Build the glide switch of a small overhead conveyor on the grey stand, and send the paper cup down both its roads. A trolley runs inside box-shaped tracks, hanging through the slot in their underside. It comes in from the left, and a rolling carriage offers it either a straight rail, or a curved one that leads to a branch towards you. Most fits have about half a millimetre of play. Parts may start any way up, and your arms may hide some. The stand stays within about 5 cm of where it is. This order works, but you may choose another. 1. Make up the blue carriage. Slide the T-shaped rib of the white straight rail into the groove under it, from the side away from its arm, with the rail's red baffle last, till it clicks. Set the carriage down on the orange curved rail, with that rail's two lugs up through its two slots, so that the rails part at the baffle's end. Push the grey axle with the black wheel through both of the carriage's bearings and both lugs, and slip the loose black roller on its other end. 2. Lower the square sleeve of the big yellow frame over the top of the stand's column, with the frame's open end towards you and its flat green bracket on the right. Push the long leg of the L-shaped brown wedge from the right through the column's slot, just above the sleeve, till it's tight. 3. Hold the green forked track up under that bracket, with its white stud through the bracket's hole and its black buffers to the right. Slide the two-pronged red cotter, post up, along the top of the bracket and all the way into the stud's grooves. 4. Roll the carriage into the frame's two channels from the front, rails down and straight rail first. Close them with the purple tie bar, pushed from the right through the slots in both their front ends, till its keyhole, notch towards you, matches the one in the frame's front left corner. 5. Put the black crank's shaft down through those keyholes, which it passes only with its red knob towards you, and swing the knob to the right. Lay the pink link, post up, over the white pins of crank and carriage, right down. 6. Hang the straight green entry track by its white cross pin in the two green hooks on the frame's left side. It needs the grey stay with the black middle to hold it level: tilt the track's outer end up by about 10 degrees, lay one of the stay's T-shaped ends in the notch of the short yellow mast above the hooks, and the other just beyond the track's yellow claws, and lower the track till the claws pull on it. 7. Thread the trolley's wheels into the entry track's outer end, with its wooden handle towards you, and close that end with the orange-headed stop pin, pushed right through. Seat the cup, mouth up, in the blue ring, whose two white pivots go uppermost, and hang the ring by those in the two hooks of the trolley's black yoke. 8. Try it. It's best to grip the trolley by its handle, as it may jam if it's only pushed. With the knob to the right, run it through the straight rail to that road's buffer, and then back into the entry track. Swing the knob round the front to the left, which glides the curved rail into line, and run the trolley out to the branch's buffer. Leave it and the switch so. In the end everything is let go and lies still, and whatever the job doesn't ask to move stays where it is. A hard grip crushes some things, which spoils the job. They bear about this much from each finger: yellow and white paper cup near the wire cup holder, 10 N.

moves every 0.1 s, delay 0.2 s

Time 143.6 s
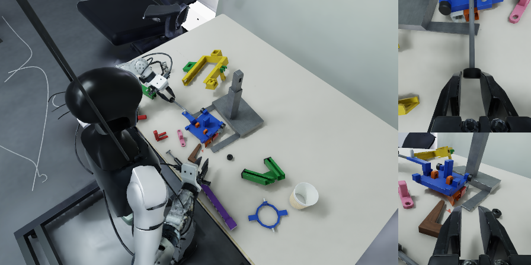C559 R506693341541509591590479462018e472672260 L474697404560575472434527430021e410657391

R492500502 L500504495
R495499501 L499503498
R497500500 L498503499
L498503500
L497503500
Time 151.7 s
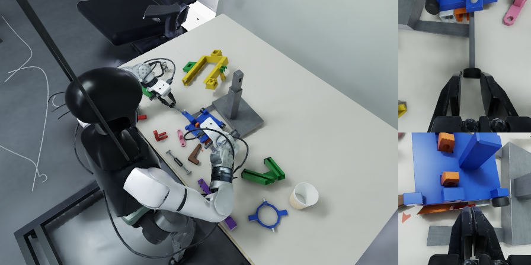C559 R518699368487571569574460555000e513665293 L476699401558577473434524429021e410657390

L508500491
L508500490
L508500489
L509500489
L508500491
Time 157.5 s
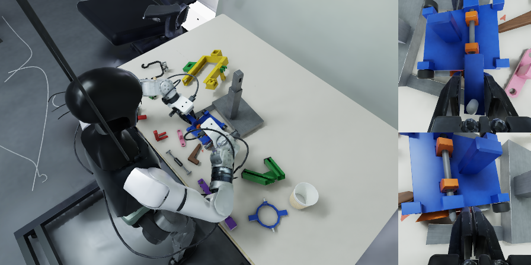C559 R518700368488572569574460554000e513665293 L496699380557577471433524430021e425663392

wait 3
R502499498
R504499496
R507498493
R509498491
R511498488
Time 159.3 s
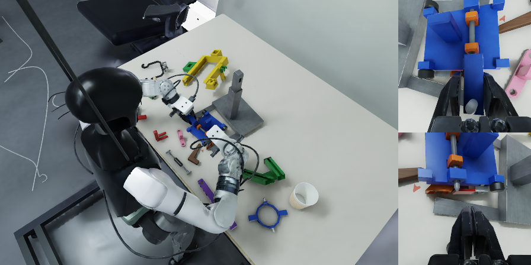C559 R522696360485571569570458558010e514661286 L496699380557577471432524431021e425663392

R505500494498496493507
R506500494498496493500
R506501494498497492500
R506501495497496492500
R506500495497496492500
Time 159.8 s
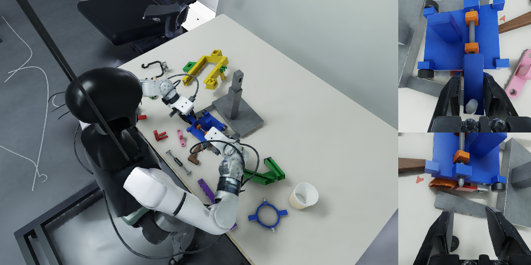C559 R522696358486573567561453564036e514660285 L496699380557577471432524431021e425663392

R506500493497493490500
R507501491497491486500
R507500489496484479500
R507499487495479474500
R506499486494475471500
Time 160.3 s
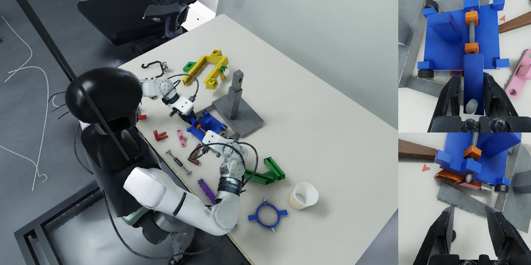C559 R523696356489577563542446573036e515657284 L496699380557577471432524431021e425663392

R506499485493475470500
R507499485494475470500
R507499485494475470500
R507499486494474470500
R507498486495475470500
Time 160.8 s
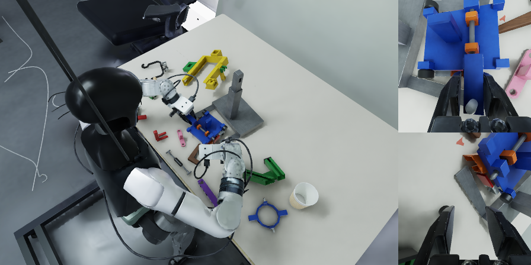C559 R524695351500584555486446583036e516652281 L496698380557577471432524431021e425663392

R507498486495475470500
R508498486495475470500
R507498487494474470500
R508497487495475470500
R507497487495475470500
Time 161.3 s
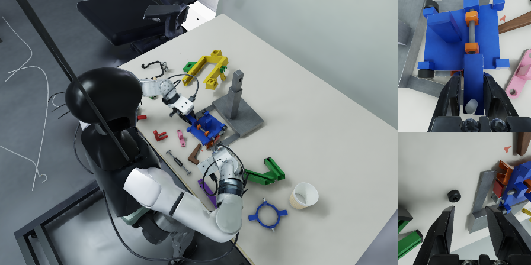C559 R524694345514585552434469568036e515647278 L496698380557577471432524431021e425663392

R508497487495475470500
R510506497497483479500
R513515507499491488500
R511514507500499495500
R511508500499502497500
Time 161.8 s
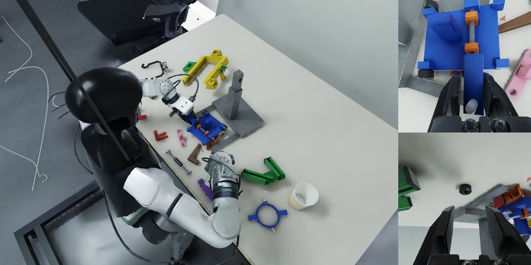C559 R525696344523580555409498542036e514645276 L496698380557577471432524431021e425663392

R509501497499502498500
R507500497
R506500498
R506500498
R506500499
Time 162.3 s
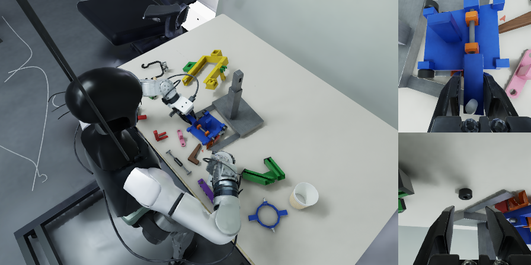C559 R526698344525581554409500542036e515648278 L496698380557577471432524431021e425663392

R504499499
R502500499
hold
hold
hold
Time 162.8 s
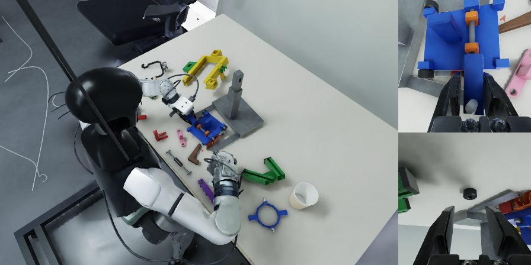C559 R528698344527580553410501544036e515648278 L496698380557577471432524431021e425663392

R501505504
R502509507
R502509507
R503508506
R503507505
R502508506
R503507505
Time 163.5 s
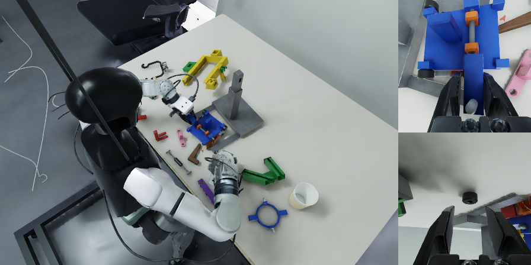C559 R529701347527580553410501544036e516651280 L496698380557577471432524431021e425663392

R502506505
R502505504
R501505504
R501503504
R500500503
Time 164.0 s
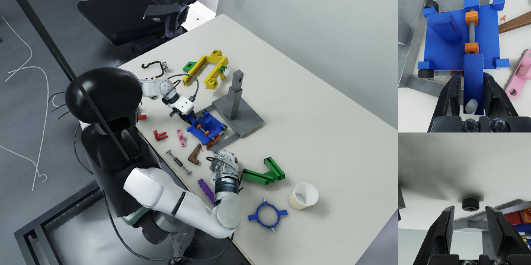C559 R530704348527581553410501544036e516653282 L496698380557577471432524431021e425663392

R500499502500499501465
R499499502500499501465
R499499501500500500478
R498500501500500500481
R498499502500499500481
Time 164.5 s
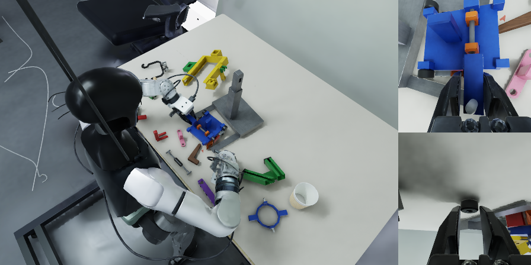C559 R530705348527581553410501544021e516653283 L496698380557577471432524431021e425663392

R499500501500500501481
hold
hold
hold
hold
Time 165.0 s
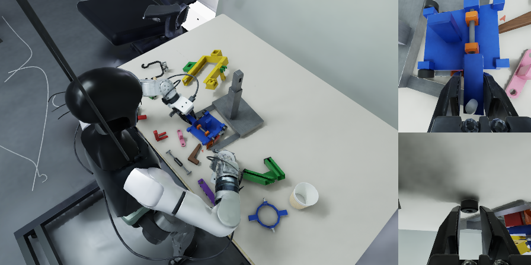C559 R530704349526581553410501543021e516653283 L496698380557577471432524431021e425663392

R500497501
R500494501
R500486500
R500479500
R499483501502503505490
R497490502503506512490
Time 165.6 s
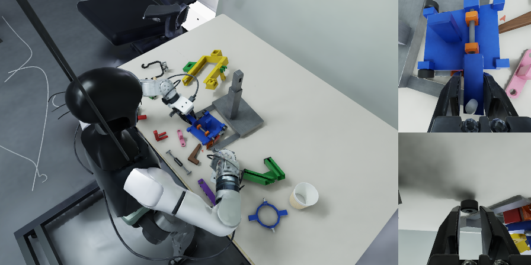C559 R530701349526581553410501544021e516652283 L496698380557577471432524431021e425663392

R497496502504509516490
R498497502504510517490
R497498504505512521490
R497498505506514525490
R495498506508516530490
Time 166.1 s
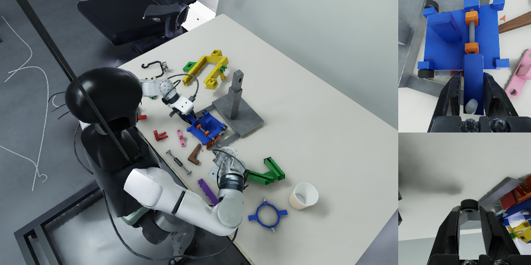C559 R529699349515583553418480554021e517650283 L496698380557577471432524431021e425663392

R495497506508517532490
R494497506509518533490
R494497506508519534490
R494496506508519534490
R495495507509519534490
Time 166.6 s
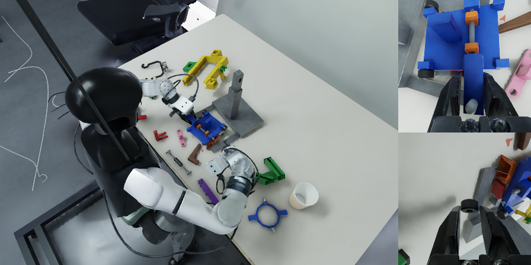C559 R526699351492579561452444567021e516653284 L496698380557577471432524431021e425663392

R496496506508519534490
R496495507508519534490
R496495506508518533490
R496496505508517532490
R496497505507516529490
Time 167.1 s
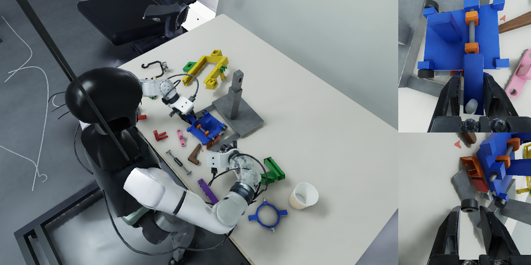C559 R524698354475563573505425566021e515657285 L496698380557577471432524431021e425663392

R497496505507515527490
R495497506505513523490
R494496508505511519490
R493497509503506512490
R492497508502503506490
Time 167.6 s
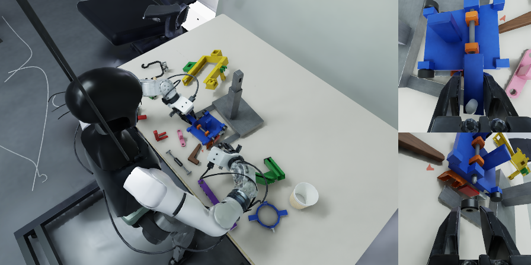C559 R522698356472547584546430554021e513661284 L496699380557577471432524431021e425663392

R495497505
R497498502
hold
hold
hold
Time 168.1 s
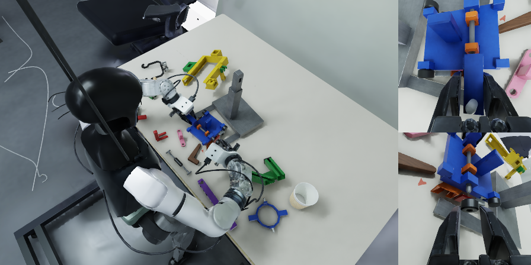C559 R520697359472544585551431552021e513662284 L496699380557577471432524431021e425663392

R497500501
R494500503
R493500504499501501490
R495500502
R497500501
hold
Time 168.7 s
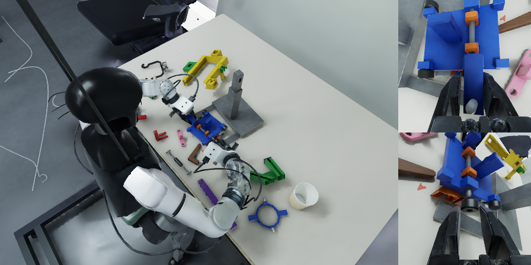C559 R518697360472544585552432552021e512662284 L496699380557577471432524431021e425663392

hold
hold
hold
hold
R499500501500500499490
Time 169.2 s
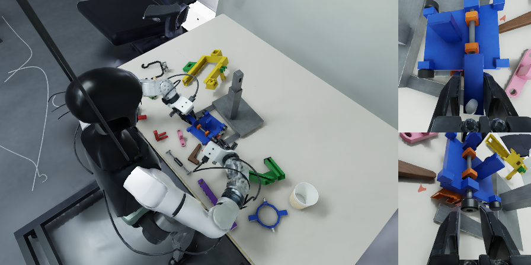C559 R518697360472544585552432552021e512662283 L496699380557577471432524431021e425663392

R498500502
R497501502
R497501502
R497501503
R497500503
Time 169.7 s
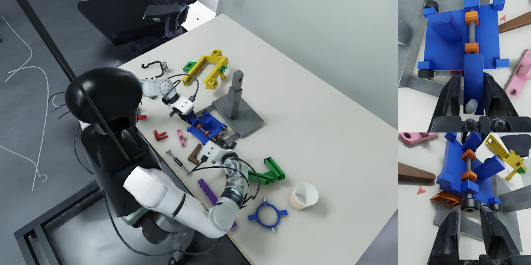C559 R517697360473544585552432552021e512662283 L496699380557577471432524431021e425663392

R497500504
R495499505
R495500505
R495499505
R494499505
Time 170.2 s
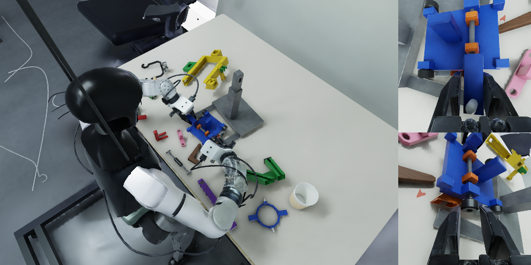C559 R517697361474545585552432552021e512663283 L496699380557577471432524431021e425663392

R495499504
R496499504
R497499503
R497499502
R498499502
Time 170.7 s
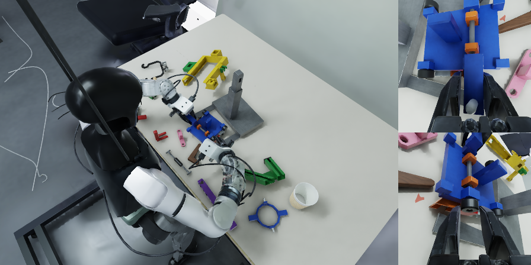C559 R515697362474545585552432552021e512663284 L496699380557577471432524431021e425663392

R498499502
R498499501
R498499501
hold
R499499500500499500514 L500500500500500501514
R499499500500499500512 L500500500500500501512
R499499500500499500510 L500500499500500501509
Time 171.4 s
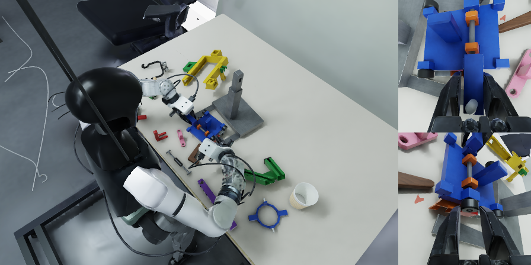C559 R515697363473545585551432552021e512663284 L496699380557577471432524431022e425663392

hold
R502501500
R502501500
hold
R502501499
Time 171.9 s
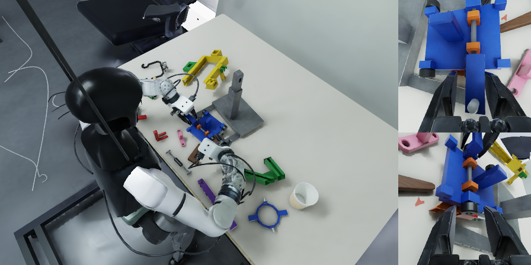C559 R514697363472544585551431552031e512663284 L496698381557577472433524430031e426663392

hold
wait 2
R502498496 L499496500
R504496492501501500500 L497493500
R512489485496503504500 L495487500
R518481482492505507500 L494481500500500498500
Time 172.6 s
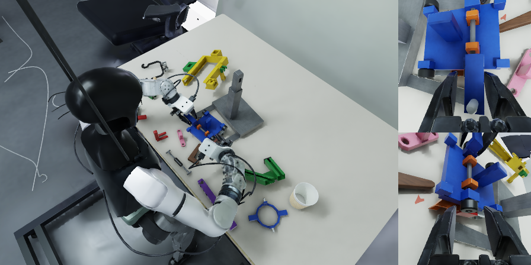C559 R516697361473545585551432553031e513662284 L495698381556578472432523430031e425662392

R515476491486504515500 L493476500
R507476502483503522500 L493474499
R500481514481501527500 L491472502498497497500
R498488517479501529500 L489470506496494494500
R491493526477499528508 L484470510495491491500
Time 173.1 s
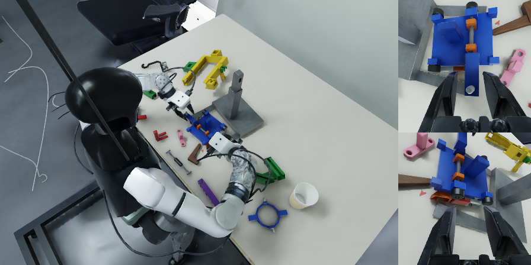C559 R521688360465555576565456562031e516656287 L492689381557577472433524429031e421658393

R487495532475499527508 L482470513496489489500
R484504528482499518505 L483476523496484493500
R487513517488501510500 L486481531496481496500
R494511506495501503500 L481489542494476500500
R499504504 L475495550492473503500
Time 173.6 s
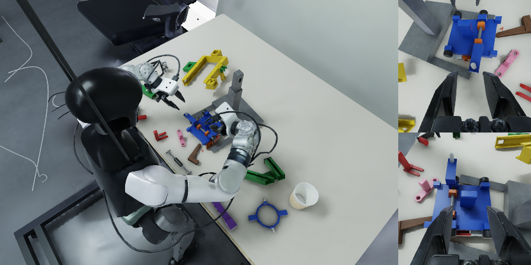C559 R514687373444558559571497570039e518654305 L485680389568570480450524417031e410654391

R502500502 L469494556491469503500
R501499502 L465491555491467502500
L459489552490467502500
L457484551491467501500
L454480547490467500500
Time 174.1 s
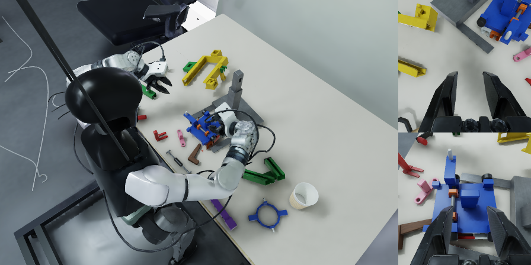C559 R514688373443559558571499570039e517655307 L471679409568574499489509401031e403650388

L452477543490466499500
L459478533491472498500
L467480525492477498500
L480487515496487499500
L488494508498493500500
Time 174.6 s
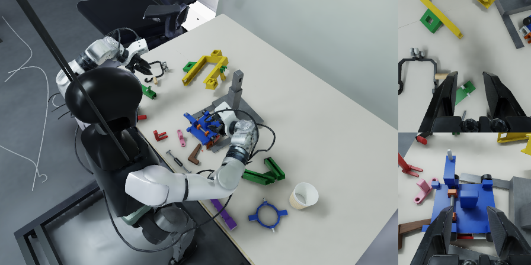C559 R514688373444559558571499570039e517655307 L454672424564575518531496405031e399647386

L494498504499497500500
L496499504
L496501504
L496501503
L497501502
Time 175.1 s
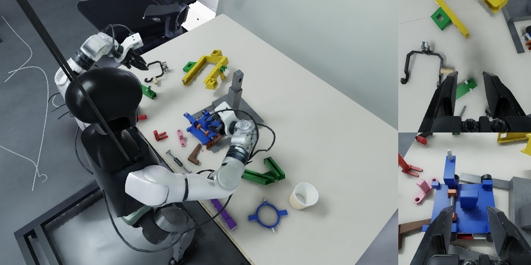C559 R514688373444559558571499570039e517655307 L452670426564574519536493407031e399646386

L498500502
hold
hold
hold
hold
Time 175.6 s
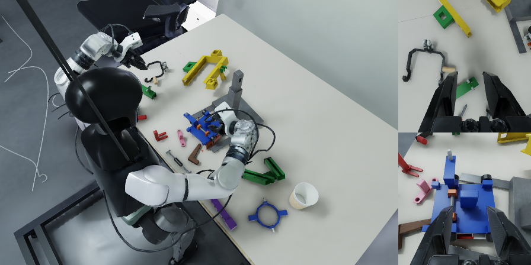C559 R514688373444559558571499570039e517655307 L452670426563575520537493407031e399645386

R496504504
R492507507
R493508507
R495508505
R495508504
R496509504
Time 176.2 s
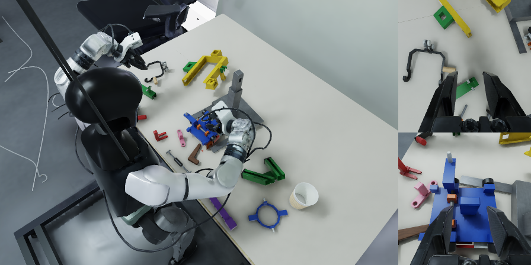C559 R511689376443559558570498571039e516656309 L452670426563575520537493407031e399645386

R497508504
R498507503
R498507502
R497506503
R498505501
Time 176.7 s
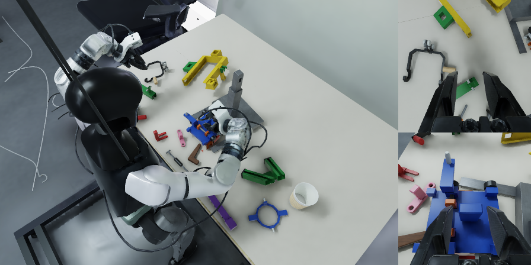C559 R509691378443559558571498571039e516657310 L452670426563575520537493407031e399645386

R500504500
R501503499499501500462
R501503499499501500462
R500502499499500500476
R500502499499500500476
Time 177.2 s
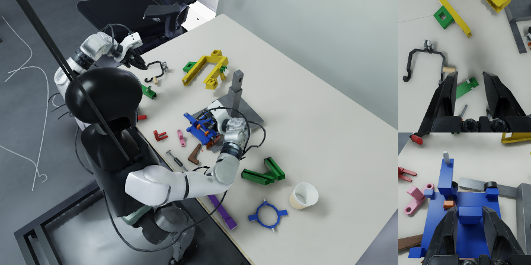C559 R508692379444559558571498571026e515657311 L452670426563575520537493407031e399645386

R500502499499500500476
R500502499
R500502499
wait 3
R500498499
R500496499
R500492500
R501489501
R501486503502501500490
R500484505504502500490
R498482509506503500490
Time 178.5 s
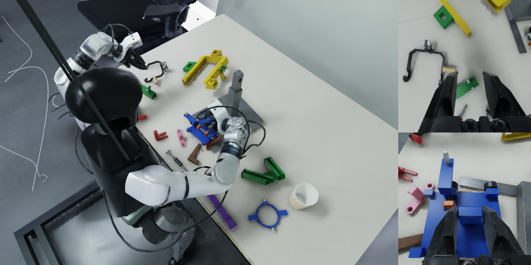C559 R509692378445561557572500570026e516657311 L452670426563575520537493407031e399645386

R497481512508503500490
R497480512508503501490
R498481512508503501490
R498480511507503501490
R497479511507503501490
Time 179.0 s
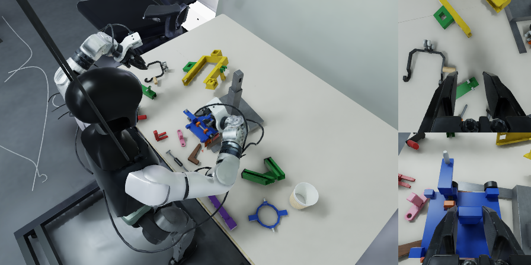C559 R508689380448560561575498566026e516656310 L452670426563575520537493407031e399645386

R496479510507503501490
R497478510508503500490
R497478510507504500490
R496478510507504500490
R496479510507504501490
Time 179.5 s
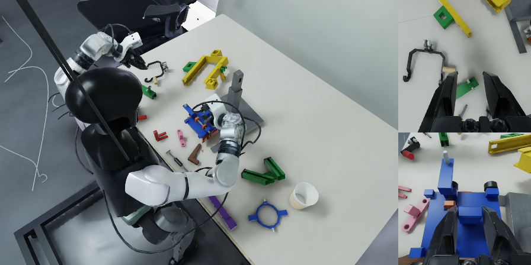C559 R507686383451557566579495562026e516656310 L452670426563575520537493407031e399645386

R496479511507504501490
R495479511507504501490
R494479511507505501490
R487477515508509501490
R480476519509514501490
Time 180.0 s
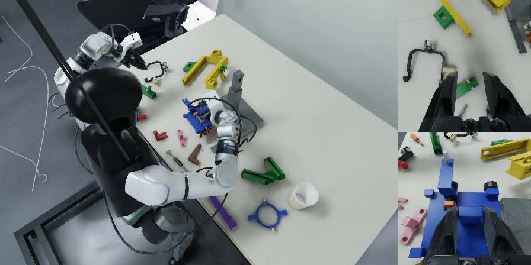C559 R505682386457555571583494555026e516657310 L452670426563575520537493407031e399645386

R472481523508517503490
R469487526507519504490
R467494527504521505490
R466498526502522506490
R467503520499522504490
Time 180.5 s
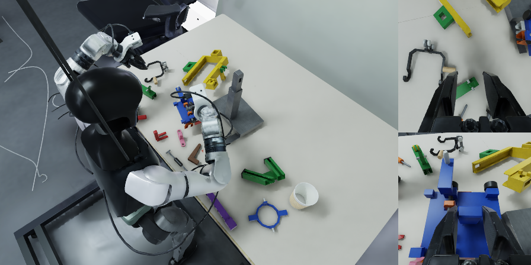C559 R493681395475551582595495532026e510662316 L452670426563575520537493407031e399645386

R470506514497522503490
R466509505495519500490
R464512499493517499490
R478511497495511498490
R490509499499505499490
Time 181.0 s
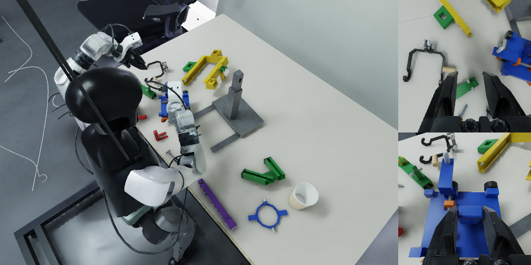C559 R476688399499558581600498503026e496671325 L452670426563575520537493407031e399645386

R500503502502502499490
R498498503503501500490
R496492504504500501490
R496492504504500501490
R495492503504500501490
